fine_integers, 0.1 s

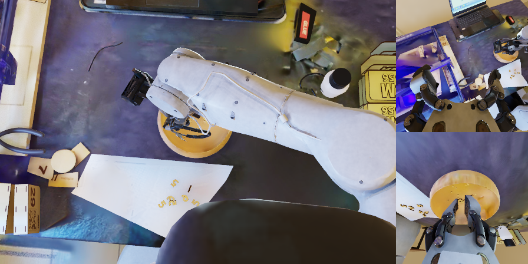R 397 84 38, 1 0 -100, 91 -41 0, 15. L 358 440 311, 77 -32 -56, -40 -92 -2, 120. Camera 176 38 991, 19 2 -98, 8 -100 0
39700,8437,3847,-26376,-17057,-128,1465,35812,43958,31079,25681,-5575,13815,12020

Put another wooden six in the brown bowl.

39584,8514,2790,-26344,-17062,-126,0,35812,43958,31079,25681,-5575,13815,12020
